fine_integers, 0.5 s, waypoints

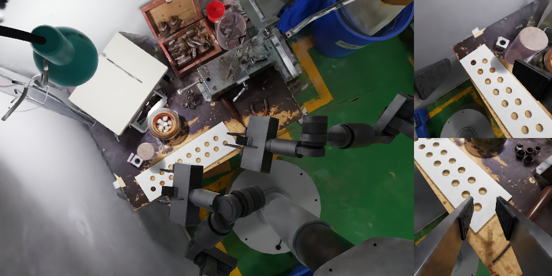R 440 75 55, 40 47 -79, 77 -64 1, 31. L 419 339 118, 35 51 -79, 82 -57 -1, 92. Camera 454 157 1025, 3 -1 -100, -49 -87 0
44006,7505,5545,-24812,-11664,-8570,3068,41875,33944,11831,-24004,-12543,-8248,9215

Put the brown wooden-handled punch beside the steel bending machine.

44758,6394,6345,-25505,-10649,-8147,4597,40883,33813,12431,-24029,-12554,-8298,9220
